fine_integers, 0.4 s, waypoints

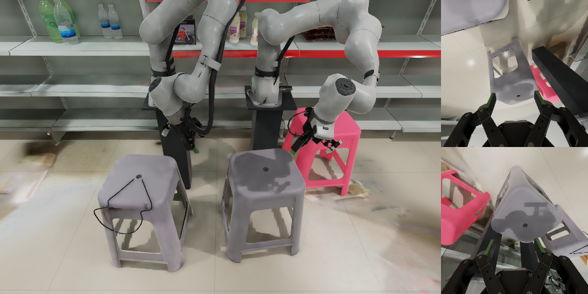R -424 -352 630, 23 21 -95, -71 71 -1, 86. L -354 61 589, 3 -45 -89, 96 -23 15, 86. Camera -1276 -33 1349, 77 0 -64, 0 -100 0
-42431,-35153,62999,-10909,26193,1571,8560,-35352,6142,58929,21719,16463,-3593,8560

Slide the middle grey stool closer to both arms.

-51601,-42132,53764,-11026,26674,1531,8560,-26184,-7444,53874,23359,13100,-2697,8560
